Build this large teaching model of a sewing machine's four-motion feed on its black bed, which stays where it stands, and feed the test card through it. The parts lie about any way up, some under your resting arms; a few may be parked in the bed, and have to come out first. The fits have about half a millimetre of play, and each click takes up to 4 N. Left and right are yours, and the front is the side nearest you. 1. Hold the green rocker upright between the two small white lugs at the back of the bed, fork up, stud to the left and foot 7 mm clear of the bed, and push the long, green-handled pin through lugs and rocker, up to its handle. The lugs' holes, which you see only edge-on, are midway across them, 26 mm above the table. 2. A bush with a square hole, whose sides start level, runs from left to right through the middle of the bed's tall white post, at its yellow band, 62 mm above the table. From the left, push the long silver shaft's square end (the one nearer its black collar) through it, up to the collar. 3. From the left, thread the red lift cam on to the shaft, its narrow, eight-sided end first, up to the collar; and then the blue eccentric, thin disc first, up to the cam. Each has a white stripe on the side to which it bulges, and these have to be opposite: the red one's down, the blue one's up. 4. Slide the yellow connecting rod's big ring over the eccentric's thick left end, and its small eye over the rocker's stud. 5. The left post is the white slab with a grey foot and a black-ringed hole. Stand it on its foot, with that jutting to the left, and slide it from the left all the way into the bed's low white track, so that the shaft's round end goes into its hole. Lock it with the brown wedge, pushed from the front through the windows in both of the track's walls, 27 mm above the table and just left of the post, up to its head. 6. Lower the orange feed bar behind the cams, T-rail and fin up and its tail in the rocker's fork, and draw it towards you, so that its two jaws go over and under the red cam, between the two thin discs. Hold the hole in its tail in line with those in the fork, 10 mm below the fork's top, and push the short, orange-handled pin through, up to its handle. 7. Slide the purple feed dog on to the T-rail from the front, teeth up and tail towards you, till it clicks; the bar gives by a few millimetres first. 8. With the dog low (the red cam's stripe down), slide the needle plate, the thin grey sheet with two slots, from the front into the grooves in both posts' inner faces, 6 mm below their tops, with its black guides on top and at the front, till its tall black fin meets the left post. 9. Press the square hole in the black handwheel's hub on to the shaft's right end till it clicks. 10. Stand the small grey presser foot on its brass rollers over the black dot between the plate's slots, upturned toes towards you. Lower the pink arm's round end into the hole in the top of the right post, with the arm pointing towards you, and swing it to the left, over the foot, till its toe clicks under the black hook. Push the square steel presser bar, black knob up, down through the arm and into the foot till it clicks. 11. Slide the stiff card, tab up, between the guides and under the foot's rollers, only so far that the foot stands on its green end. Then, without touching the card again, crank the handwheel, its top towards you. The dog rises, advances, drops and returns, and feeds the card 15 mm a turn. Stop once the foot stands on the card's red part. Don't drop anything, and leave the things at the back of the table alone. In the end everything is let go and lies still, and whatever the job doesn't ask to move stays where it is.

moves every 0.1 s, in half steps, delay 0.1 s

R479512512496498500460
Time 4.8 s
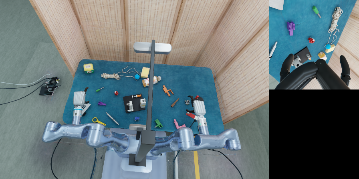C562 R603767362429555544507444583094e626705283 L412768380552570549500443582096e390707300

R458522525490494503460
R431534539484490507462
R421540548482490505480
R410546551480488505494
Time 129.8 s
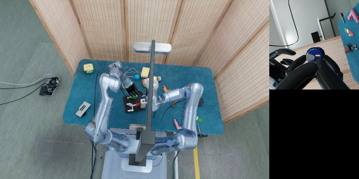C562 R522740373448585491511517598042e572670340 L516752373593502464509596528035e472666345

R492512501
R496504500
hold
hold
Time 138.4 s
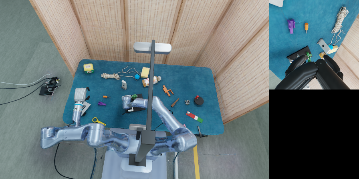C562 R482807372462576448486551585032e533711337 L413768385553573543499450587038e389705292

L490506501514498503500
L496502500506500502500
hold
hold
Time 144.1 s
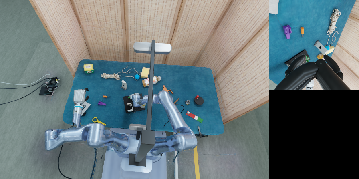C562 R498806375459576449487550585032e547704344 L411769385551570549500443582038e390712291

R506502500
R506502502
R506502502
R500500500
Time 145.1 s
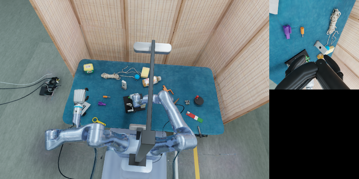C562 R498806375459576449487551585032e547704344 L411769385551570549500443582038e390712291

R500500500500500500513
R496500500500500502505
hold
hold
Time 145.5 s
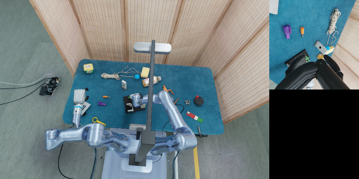C562 R499806376460576449488550585038e547704344 L411769385551570549501443582038e390712291

hold
R498494502
R498488506
R497476512
R495468518
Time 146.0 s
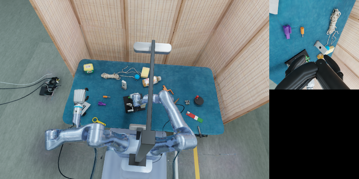C562 R498805376460576449487551585038e547703344 L411769385551570549501443582038e390712291

R494464523
R494462521
R493472515
R495480512
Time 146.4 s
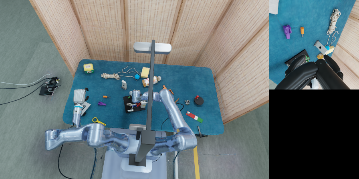C562 R498798380460576449487550585038e547700344 L411769385551570549501443582038e390712291

R498492504
R498496502
hold
hold
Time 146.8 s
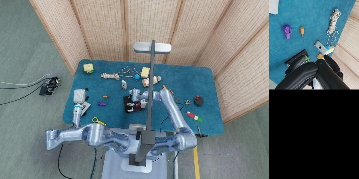C562 R497797381459576449487550585038e547699344 L411769385551570549501443582038e390712291

R514474503488504501500 L505518484496506504490
R526450504478508504500 L511534465491512509490
R543426509469516508500 L516554443485520517500
R554414502461516509500 L519566432482524521500
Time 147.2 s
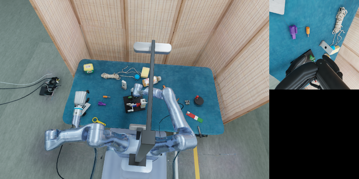C562 R503788381457568440489562578038e553696345 L413775378551576540511448585033e390711291

R566412503467516517500 L521574426480526522500
R572416497474514522500 L522574424480528522500
R592432495488508529500 L522576420480528524500
R598444493503506538500 L522576420480528524500
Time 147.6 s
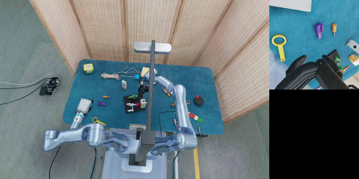C562 R516773381446550433485573567038e567692344 L417789365544587522532462587033e390711290

R614462489523504538500 L522572426479526520500
R617472487539504537500 L523568430481526519500
R619476481550508528500 L522558440483522517500
R619476479556514520500e630460336 L518552446485518515500
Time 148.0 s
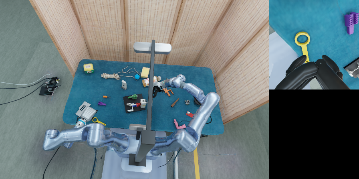C562 R538765377432546442469553579038e605689328 L421803350532595502553480583033e390711291

R612482475559516508500e586452337 L515540459489516511500
R610488476558520500500 L513534465491512509500
R612502471561514489500 L510524477494508506500
R623510477565522487500e515656276 L511518481496506502500
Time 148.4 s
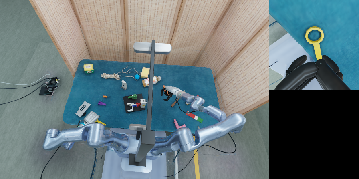C562 R558762372424558471477517596038e623689295 L423811342524597492562491578033e391712292

R625524483557526488500e470656290 L505510492
R615534487547524488500 L502504498
R588534491538520497500
R572534493530516496500
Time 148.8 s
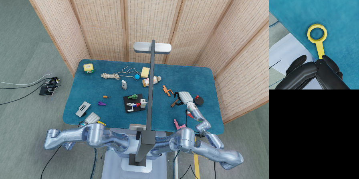C562 R582768369428569507492481598038e619716259 L424812341523597491563492577033e391713292

R552528496522512496500
R542522497518510497500
R528514498514506497500
R520510498510504499500
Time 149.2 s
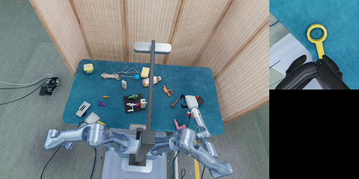C562 R593774368432569524499466594038e609727250 L424812341523597491563492577033e391713292

R508504499
R502502498e504494502
R500500500e508492501
hold
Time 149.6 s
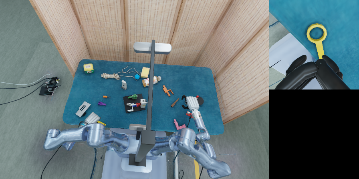C562 R595775368433569527500463593038e607728249 L424812341523597491563492577033e391713292

hold
hold
hold
hold
